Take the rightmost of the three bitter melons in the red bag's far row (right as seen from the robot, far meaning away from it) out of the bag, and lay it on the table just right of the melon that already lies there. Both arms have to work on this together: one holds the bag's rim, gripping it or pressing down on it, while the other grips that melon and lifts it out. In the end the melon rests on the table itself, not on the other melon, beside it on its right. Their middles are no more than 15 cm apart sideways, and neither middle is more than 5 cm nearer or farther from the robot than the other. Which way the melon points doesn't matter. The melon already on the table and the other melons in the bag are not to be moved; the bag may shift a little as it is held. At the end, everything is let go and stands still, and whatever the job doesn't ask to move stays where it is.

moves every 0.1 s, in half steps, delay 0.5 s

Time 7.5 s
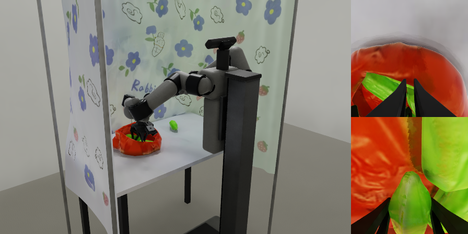C520 R441701697471596498462486409046e527609699 L456687663499600501415500447009e464615586

R505482503 L498496500
R507458504 L499496502
R513444511 L499496502
R524424515 L499496502
R535412518 L499496502
R556408534
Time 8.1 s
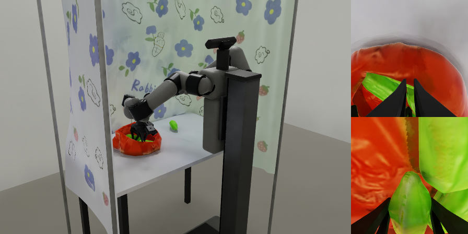C520 R442700696471596497462486409046e529608701 L457687663499600501415500447009e464615586

R569410549
R585440580504512499500 L499498502
R590464600504524499500
R594486607502530500500 L498500500
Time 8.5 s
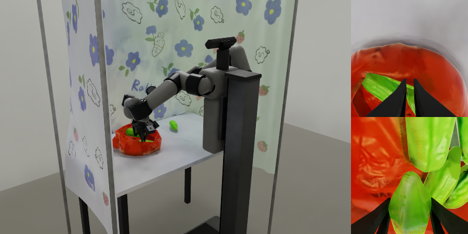C520 R446686695471596496463485408046e537602711 L457687662499600501415500447009e464614586

R593496605502530500500
R581498598500526500500 L500502500
R574498585500524500500
R559498566500520502500 L502504500
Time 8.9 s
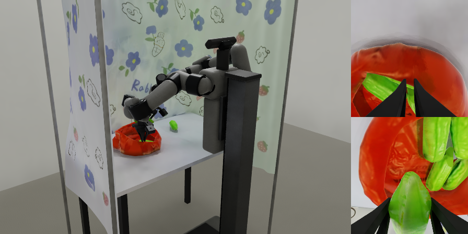C520 R461673705470595499457486411046e552592723 L457687663499600501415500447009e464614586

R550498552498516500500 L502504500
R531498536498510500500 L502504500
R520496522499506502500 L501504498
R508498508 L502504500
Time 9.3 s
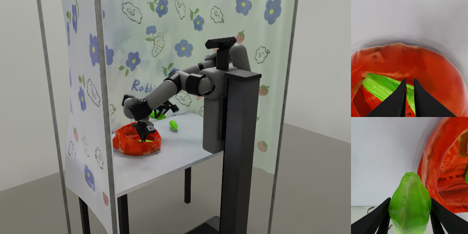C520 R477673725471596505442487420046e568587729 L457687663499600501415500447009e464614586

L501504498
hold
hold
hold
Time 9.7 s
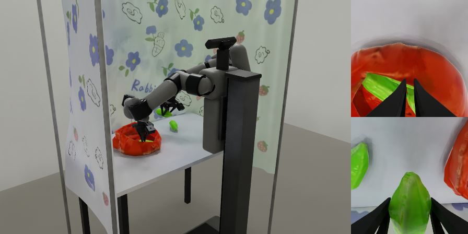C520 R485673733472596507435487425046e575585731 L457687662499600501415500447009e464615586

hold
hold
R509498510500504500500
R517500519500508500500
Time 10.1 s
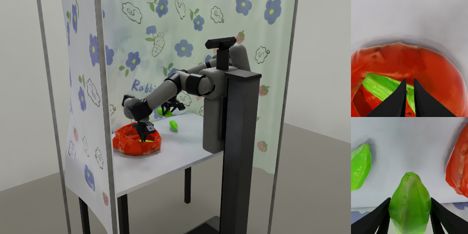C520 R485673733471596507435486425046e576585731 L457687663499600501415500447009e464615586

R537502543500518500500
R550504556500526498500
R571508580500534498500 L500500500
R582508591500540498500
R589516598500544498500
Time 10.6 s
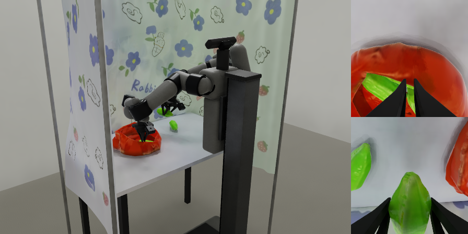C520 R487673736471595508433486428046e579584731 L457687663499600501415500447009e464615586

R589524598500544498500
R582552585498540499500
R576574576498538499500
R547592540498522499500
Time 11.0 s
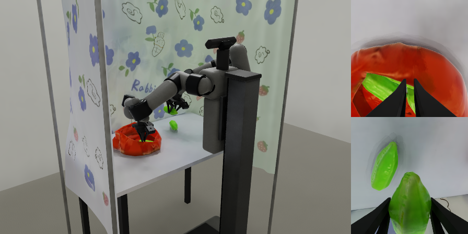C520 R497673749473595514420486442046e586583731 L457687663499600501415500447009e464615586

R522596515498508499500
R504580501
R492566492
R492544494
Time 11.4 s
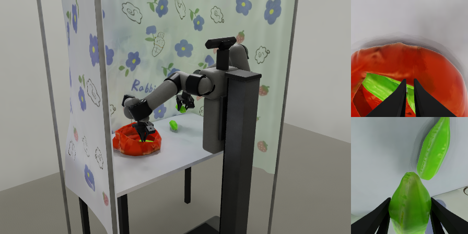C520 R513681767478595521407486466046e592585731 L457687663499600501415500447009e464615586

R496534499
R498524499
R496520499
R497514497498500500525
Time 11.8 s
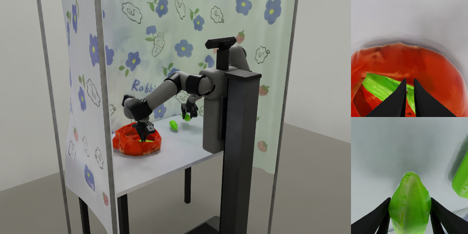C520 R517696770480596522405487470046e591593732 L457687663499600501415500447009e464615586

R498510499498500500525
R498508499500500500517
R498506499
R499506494
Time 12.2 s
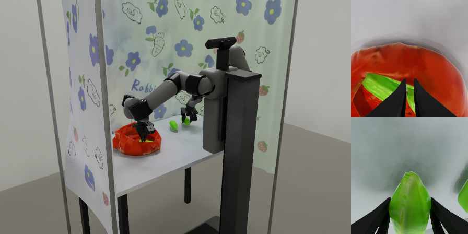C520 R517701770480596522405487470046e589597732 L457687663499600501415500447009e464615586

R499506494
R499506496
R499506496 L500502498
hold
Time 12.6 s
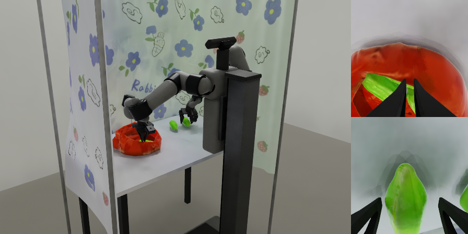C520 R517701770480596522405487471070e589597732 L457687663499600501415500447009e464615586

hold
hold
R504488499 L500492500
R507476496 L500484500
R509444487 L500462500500502500540
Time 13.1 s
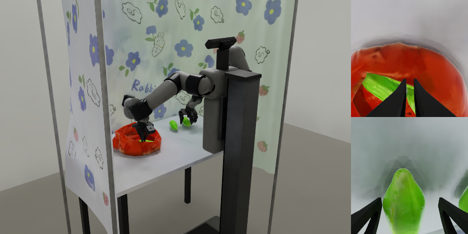C520 R516702769480596521405487470070e588598732 L457687663499600501415500447009e464615586

R519420491 L497442503500502502540
R521410495 L491432506501500504537
R521412495 L491436506501500506518
R517438494 L497454503501500504507
R514458497 L497466505
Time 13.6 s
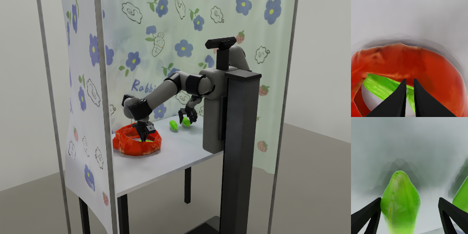C520 R517696766480596520406486469070e592593732 L457684662501600500415501447032e463611586

R510482498 L497482505
R507494494 L497488505
R505498495 L499494502
R503498495 L499492502
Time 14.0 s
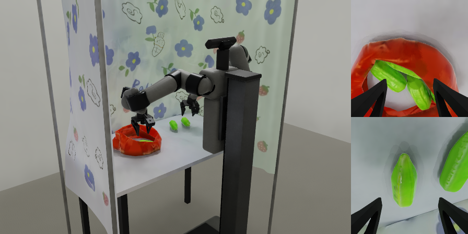C520 R519683765479595522406486470070e597585730 L457675662500600500415500447058e462604585

R503498495 L499492504
R503498495 L501494504
R503498497 L501494504
L500496502
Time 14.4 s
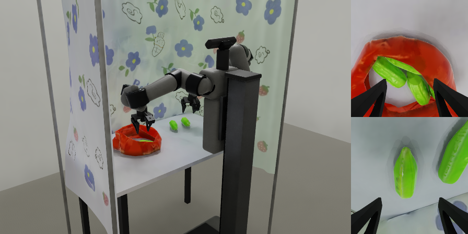C520 R520681765479595522406486470070e598583730 L456673662500600500416500446058e462601585

L499498502
hold
hold
hold
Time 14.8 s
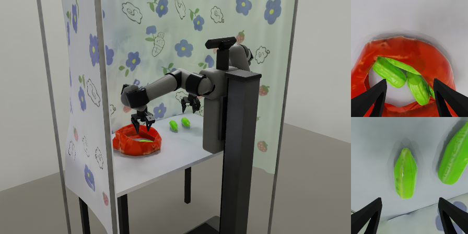C520 R520681765480595522406487470070e599582729 L457673662499600500415499447058e462601585

hold
hold
hold
hold
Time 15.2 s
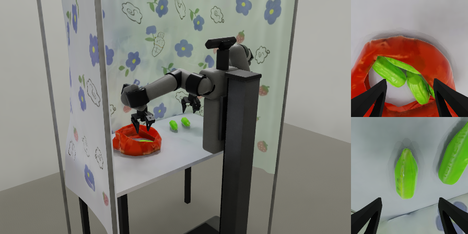C520 R520681765480596522406487470070e599582729 L456673662499600500415499447058e462601585

hold
hold
hold
hold
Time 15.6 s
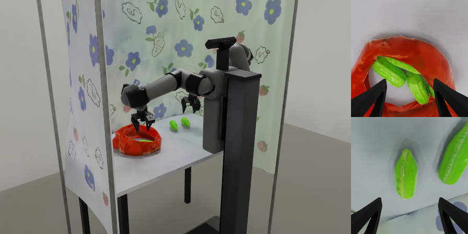C520 R520681765480596522406487470070e599582729 L456673662499600500415499447058e462601585

hold
hold
hold
hold
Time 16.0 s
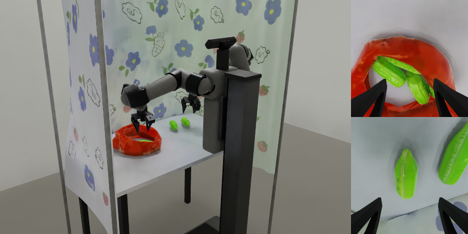C520 R520681765480596521406487470070e599582729 L456673662499600500415499447058e462601585

done
